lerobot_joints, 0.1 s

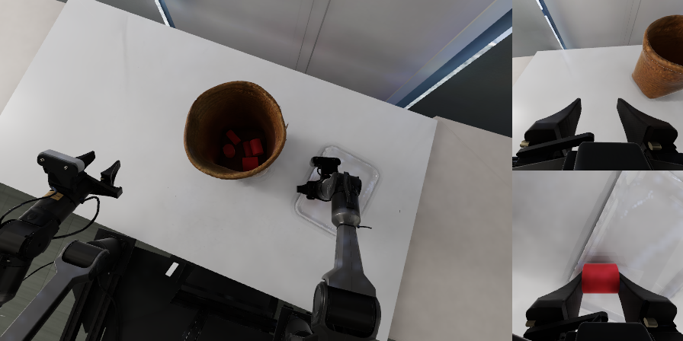R joints 12 119 -82 3 55 -12, 406 -224 34, 5 3 -100, 34 -94 -1, 49. L joints 2 43 -35 2 36 -2, 243 313 245, 79 9 -60, 4 -99 -10, 62. Camera 243 -74 843, 18 7 -98, 37 -93 0
{"right_j1.pos": 11.9, "right_j2.pos": 119.3, "right_j3.pos": -82.2, "right_j4.pos": 2.9, "right_j5.pos": 55.0, "right_j6.pos": -12.3, "right_grip.pos": 49, "left_j1.pos": 2.0, "left_j2.pos": 43.1, "left_j3.pos": -35.4, "left_j4.pos": 1.7, "left_j5.pos": 36.0, "left_j6.pos": -1.8, "left_grip.pos": 62}

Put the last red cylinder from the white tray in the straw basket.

{"right_j1.pos": 12.2, "right_j2.pos": 119.2, "right_j3.pos": -82.2, "right_j4.pos": 2.8, "right_j5.pos": 55.1, "right_j6.pos": -12.4, "right_grip.pos": 35, "left_j1.pos": 2.0, "left_j2.pos": 43.1, "left_j3.pos": -35.4, "left_j4.pos": 1.7, "left_j5.pos": 36.0, "left_j6.pos": -1.8, "left_grip.pos": 62}
